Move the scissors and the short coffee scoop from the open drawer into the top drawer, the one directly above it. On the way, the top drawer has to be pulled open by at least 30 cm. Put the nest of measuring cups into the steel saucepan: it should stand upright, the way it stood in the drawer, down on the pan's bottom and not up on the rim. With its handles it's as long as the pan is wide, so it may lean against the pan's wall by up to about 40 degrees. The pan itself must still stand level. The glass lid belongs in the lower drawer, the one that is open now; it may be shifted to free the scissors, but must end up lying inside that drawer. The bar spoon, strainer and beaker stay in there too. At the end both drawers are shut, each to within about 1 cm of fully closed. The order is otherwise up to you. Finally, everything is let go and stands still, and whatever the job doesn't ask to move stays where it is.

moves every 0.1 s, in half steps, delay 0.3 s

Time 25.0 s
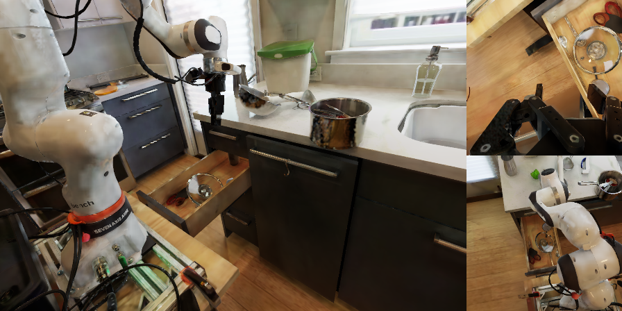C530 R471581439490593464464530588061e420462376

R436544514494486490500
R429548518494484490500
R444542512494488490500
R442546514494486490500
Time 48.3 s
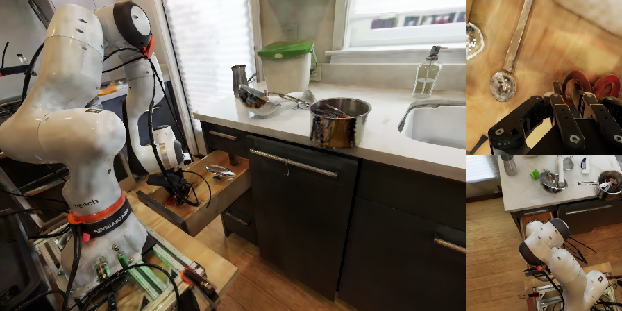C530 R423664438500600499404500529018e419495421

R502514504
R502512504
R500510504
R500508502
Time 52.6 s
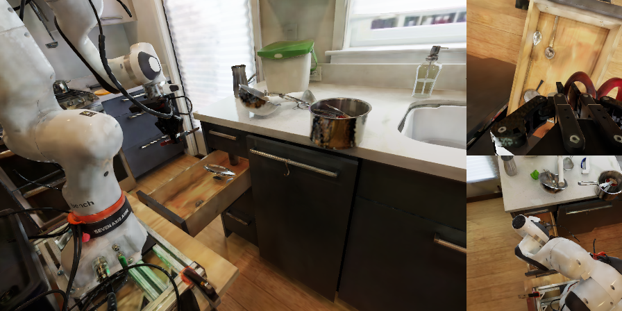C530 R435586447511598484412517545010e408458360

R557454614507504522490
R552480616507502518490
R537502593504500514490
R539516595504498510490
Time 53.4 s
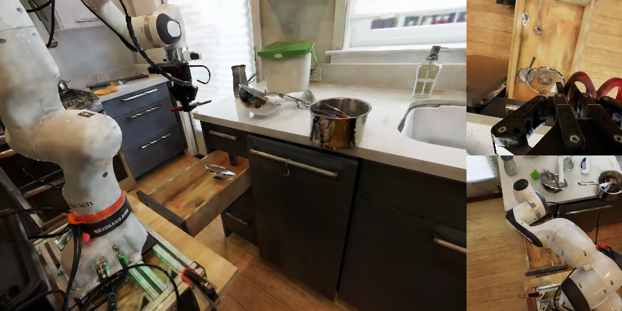C530 R447571467498599490415503552010e412460369

R551528608510498500490
R554530618512500500490
R545528599510498500490
R549530604510500500490
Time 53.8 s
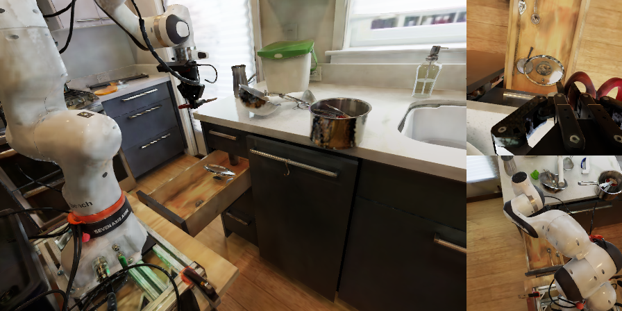C530 R453572478498600493416502554010e416462378

R551530608510500498491
R556530620512502498490
R547530601510500498490
R549538604508502498491
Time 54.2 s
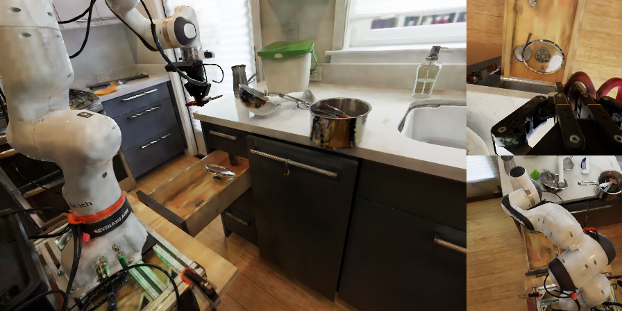C530 R459573487499600496417501555010e419465385

R547542603506502498490
R547542601506504498491
R539552591506504500490
R532558575
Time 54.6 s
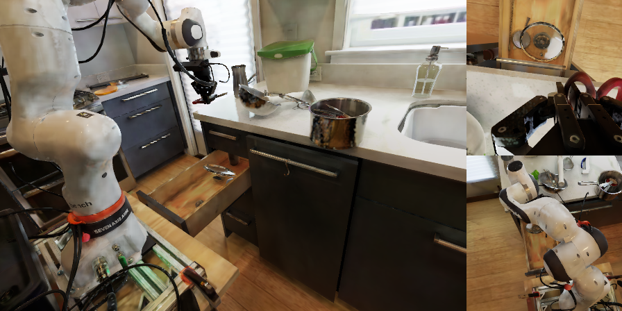C530 R464575495500600498417501556010e422469392

R524560563
R518548553
R513544546
R509540542
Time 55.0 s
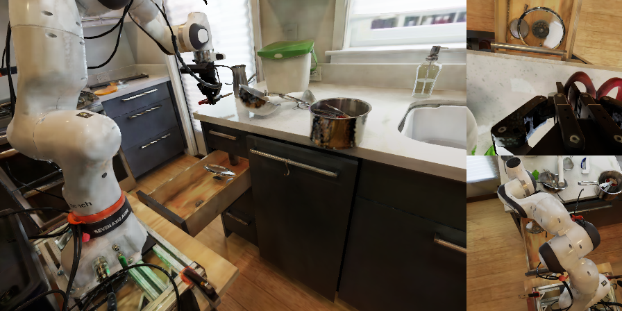C530 R468580502500600498418501557010e424474399

R507540540
R507540538
R507536536
R507538536
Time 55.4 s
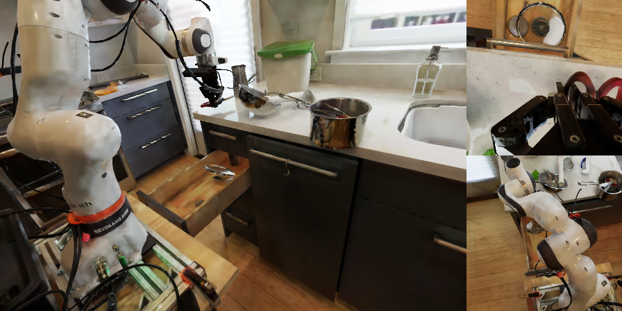C530 R469583503500600498418501557010e425476401

R507540536
R505536534
R505532534
R505526532
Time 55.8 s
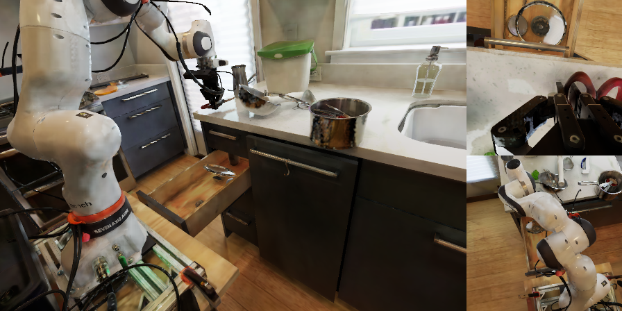C530 R469585504500600498418501557010e426476402

R505524532
R505522532
R505522532
R505522528
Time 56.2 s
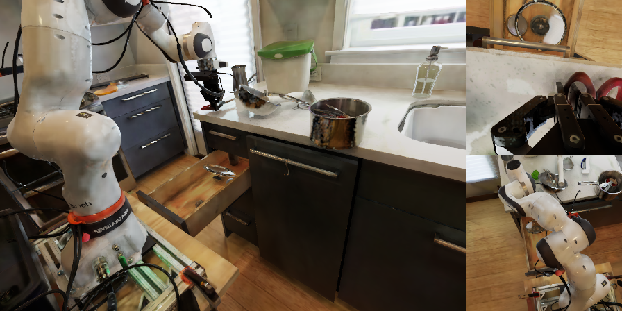C530 R469586504500600498418501557010e426477402

R503518522
R504510514
R502502508
R500496502
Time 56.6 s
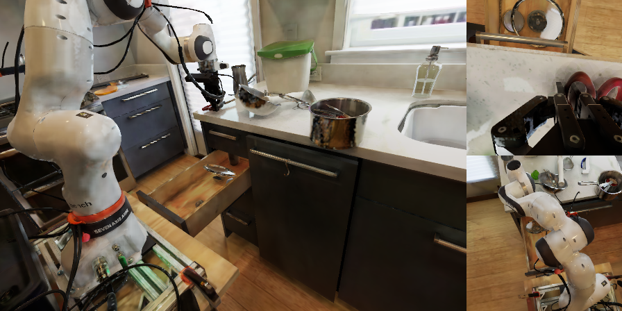C530 R470589507500600501419500558010e427479404

R498496496
R498496494
R498496494
R498496494
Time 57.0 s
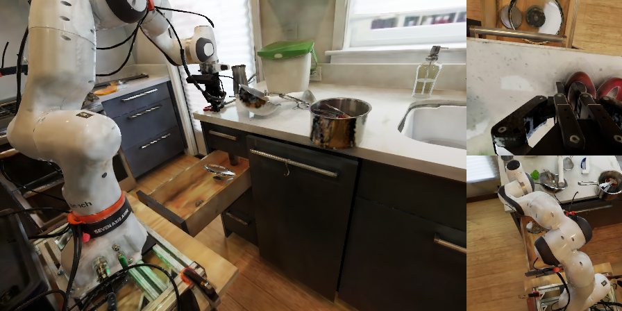C530 R470589509500600501419500558010e427480405

R498496494
R498496494
R498496494
R498496494
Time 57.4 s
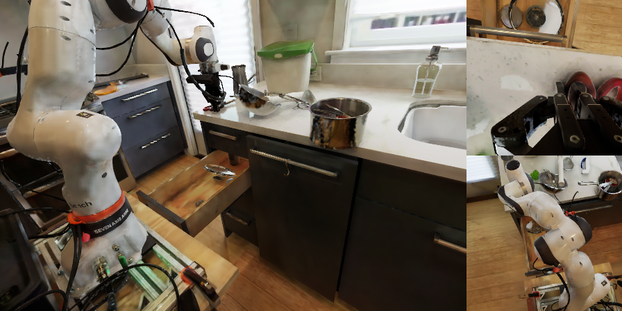C530 R470589509500600501418500558010e427480405

R496496494498500500514
R496496494498500500508
R496498494498500500507
R498500494
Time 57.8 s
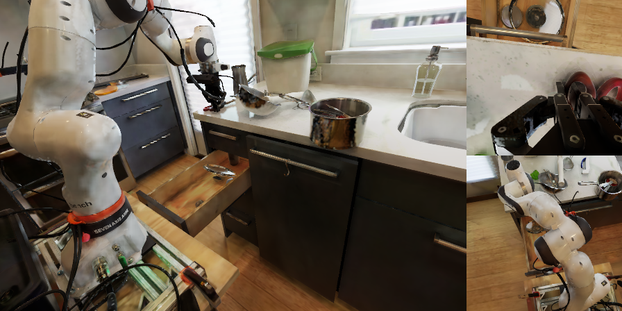C530 R470589509500600501418500557010e427480405

R498504494
R500506496
R500506496
R500504498
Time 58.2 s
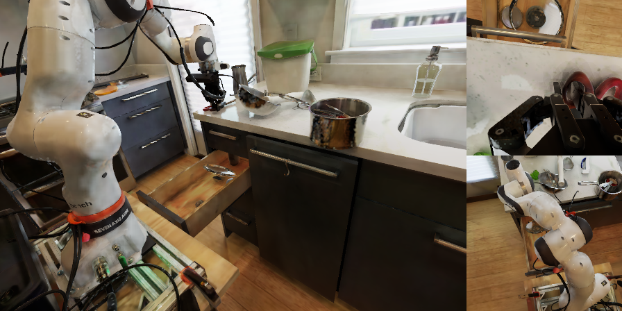C530 R470588508500600501418500557017e427479405

R500504498
hold
hold
R502472500
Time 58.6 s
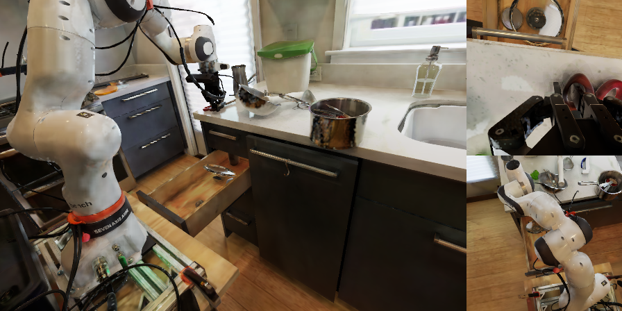C530 R469589508500600500418500557017e426479404

R502442500
R489432474
R478432449
R470444435
R463468415496500496500
R459484405496500496500
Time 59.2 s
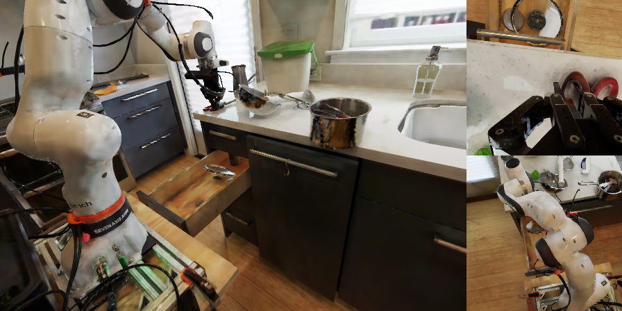C530 R468581506500600501418499557017e425475400

R455494399494500494500
R468498425
R470504427500502494500
R470508425500502494500
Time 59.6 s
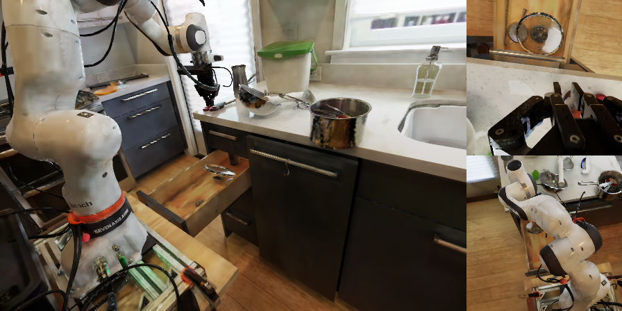C530 R463578495500600498417501556017e422470393

R469514415500502494500
R476508435502502494500
R476514435502504494500
R476522433502504494500
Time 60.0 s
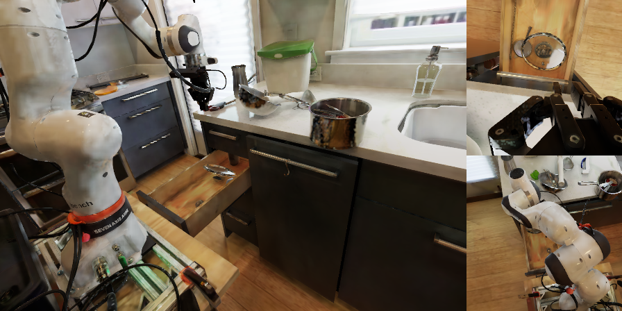C530 R458580484500600495417503555017e419465385

R474532425502504494500
R482526443502504494500
R482532443504506496500
R484538445504506496500
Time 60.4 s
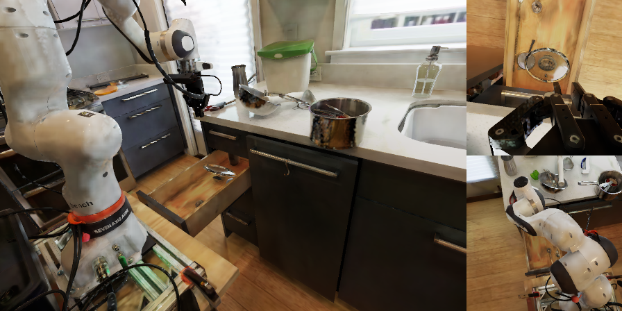C530 R454583474500600493417504555017e416463379

R482550437506508498500
R487538454506508498500
R487542454506508498500
R487546454506510500500
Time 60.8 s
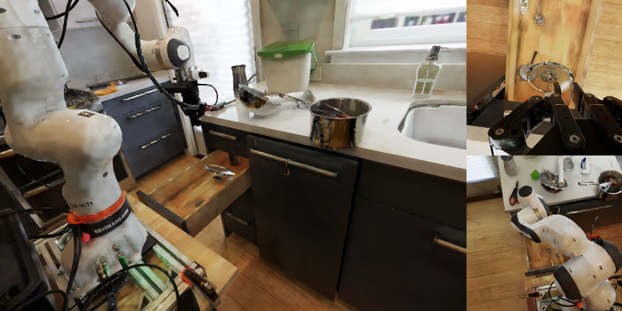C530 R450591463500600493417504556017e415461375

R486556448508510500500
R491544462508510500500
R489546460508510500500
R489548458508510500500
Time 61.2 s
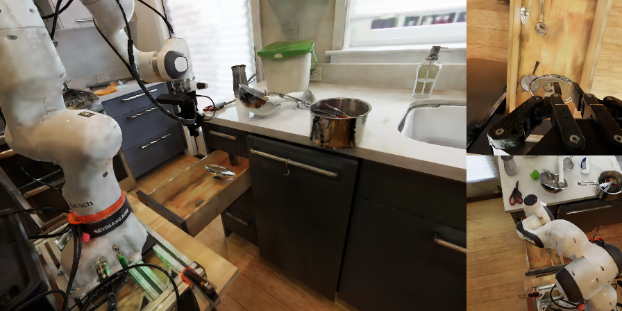C530 R448599455499600493418503557017e415461373

R488558450508512500500
R491544462506510500500
R491548462506508500500
R493554464506508498500
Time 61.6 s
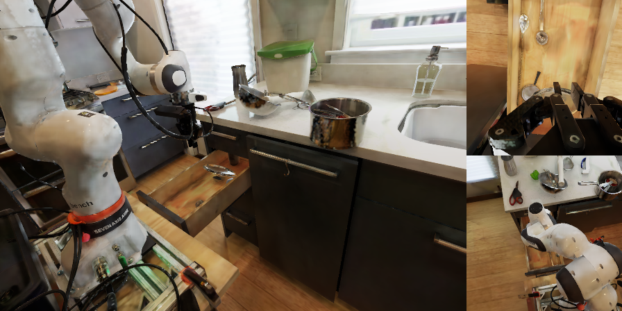C530 R446606449498600495419502559017e415461373

R491568458506508498500
R495556468506506498500
R495562466504506498500
R495566468504504496500
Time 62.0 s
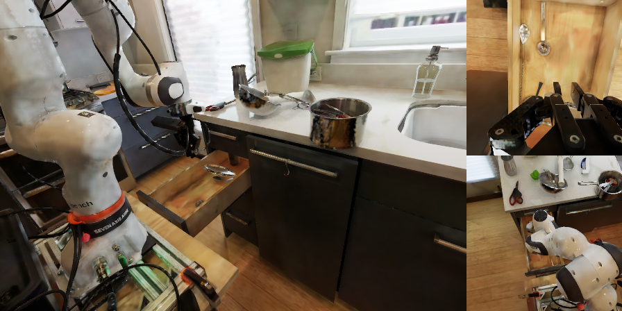C530 R443613442498600496420501561017e415461374

R493576462504504494500
R497562472502504494500
R497568472502502494500
R495572474502502494500
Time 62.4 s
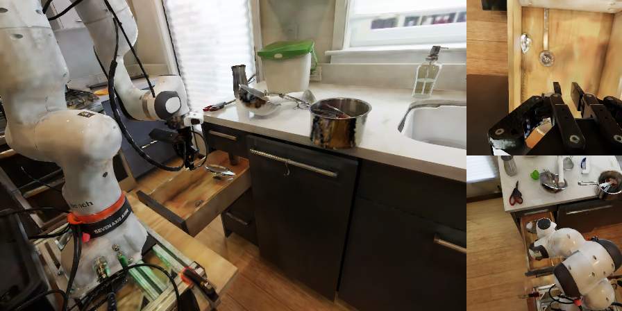C530 R441622436499600497421501561017e417462378

R491582470502502492500
R493568478500502494500
R491572478500502494500
R493568482502502494500
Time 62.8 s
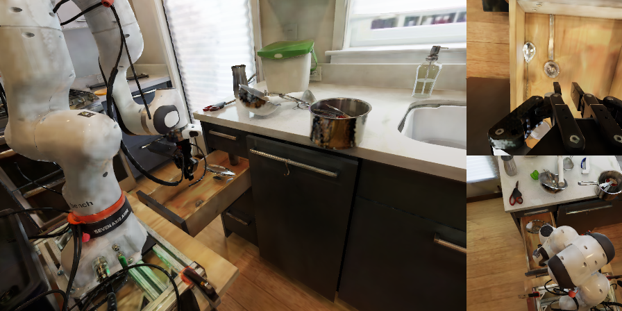C530 R439632429502600496421503561017e419467388

R493568482502502494500
R493564482
R494552488
R498544494
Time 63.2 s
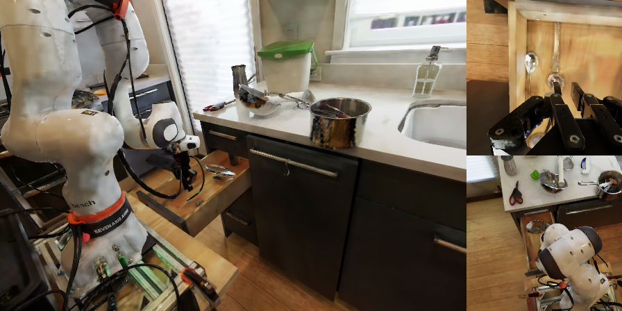C530 R438640425504600496420505560017e420471396

R500538498
R500532502
R500530504502502498500
R498528506
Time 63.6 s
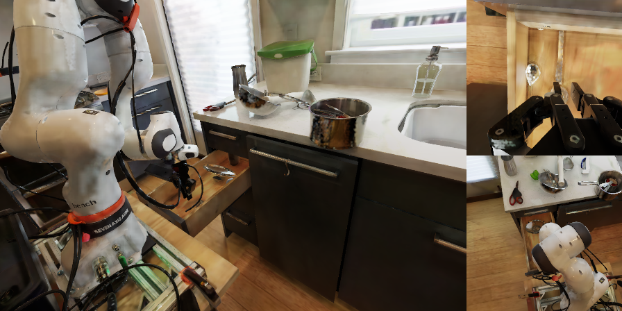C530 R436646421504600495420507560017e420477404

R498528508
R500528510504504498500
R502526510504504498500
R504520512504504498500
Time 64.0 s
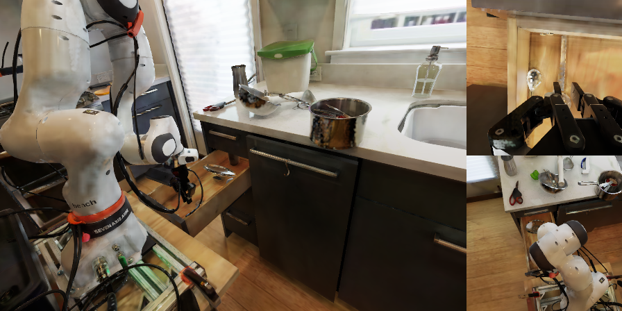C530 R436649419505600494420507559017e421479407

R504516514504504498500
R503512518504504498500
R503510518504504498500
R503510518504506498500
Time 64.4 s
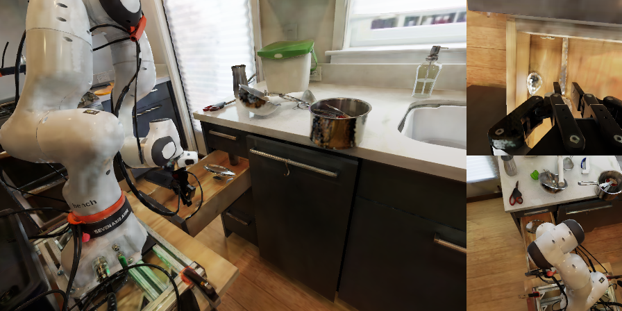C530 R435651418505600494420507559017e421481409

R504510514
R502508508
R500506504
hold
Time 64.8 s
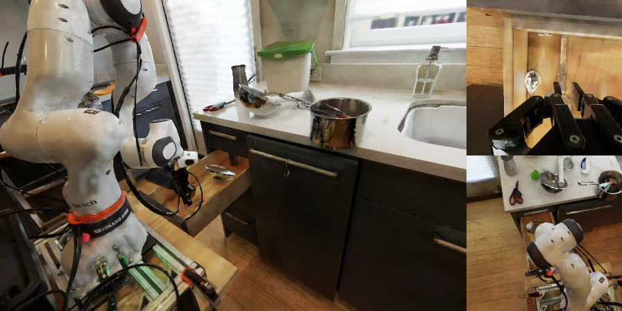C530 R436651420506600496421507560017e421482410

hold
R498496500
R498496500
R498496500
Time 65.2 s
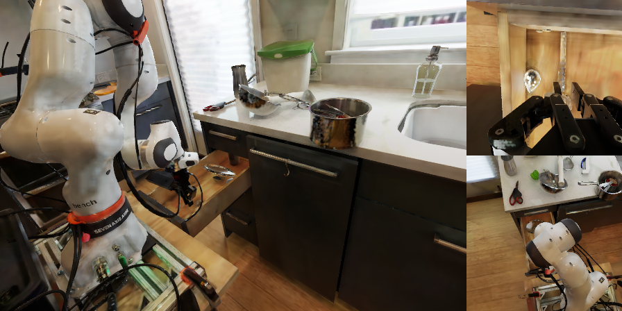C530 R436652421506600496421507561017e421484411

R498496500
R498496500
R498496500
R500496500
R500496498
R500520498500498500508
R500538498500498500508
R500542498500498500505
R502554496
R504558496
R506558498
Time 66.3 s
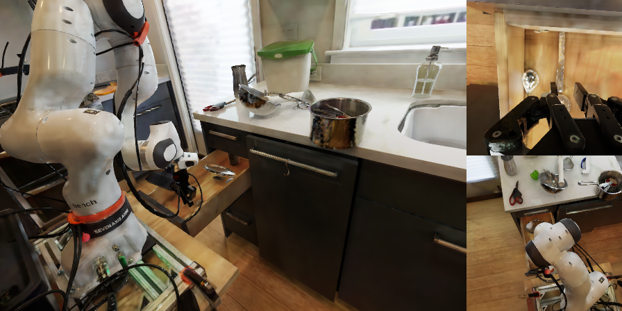C530 R435654421506600496421507560026e421486414

R506548498
R508544500
R506538500
R506536500
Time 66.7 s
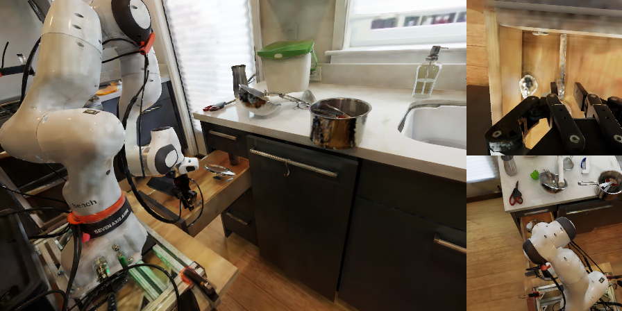C530 R435660420506600496420507560025e422492418

R506532500
R506532498
R506532498
R506530498
